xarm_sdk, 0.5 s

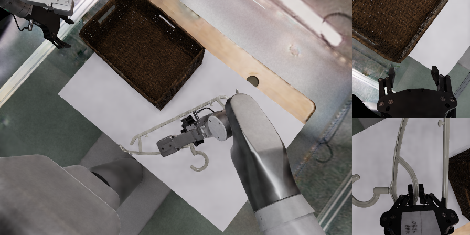R 318 -110 155, -27 23 -94, 44 89 9, 11. L 335 358 206, 18 -31 -93, -83 -55 2, 69. Camera 277 -103 900, 8 6 -99, 61 -79 0
right.set_servo_cartesian([318.3, -109.6, 154.9, 174.2, -19.9, 155.9])
right.set_gripper_position(135)
left.set_servo_cartesian([335.2, 358.3, 206.2, 178.8, -20.7, -55.9])
left.set_gripper_position(837)

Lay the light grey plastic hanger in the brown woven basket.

right.set_servo_cartesian([398.4, 14.2, 203.3, 166.0, -13.7, 142.4])
right.set_gripper_position(0)
left.set_servo_cartesian([335.2, 358.3, 206.2, 178.8, -20.7, -55.8])
left.set_gripper_position(850)
